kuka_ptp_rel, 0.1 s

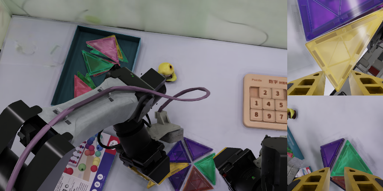R joints 9 46 26 -36 -17 58, 205 -148 88, 48 37 -79, -53 -59 -60, 17. L joints -34 110 67 -65 41 6, 164 -10 57, -56 -42 -72, -33 -68 66, 28. Camera 56 -2 817, 35 4 -94, 11 -99 0

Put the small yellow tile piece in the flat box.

R: PTP_REL {A1 -2.85, A2 2.07, A3 1.03, A4 1.68, A5 -3.11, A6 -8.71}
R: GRIP(32.2)
L: PTP_REL {A1 1.90, A2 -0.80, A3 0.43, A4 -1.67, A5 2.06, A6 -4.32}
L: GRIP(12.8)
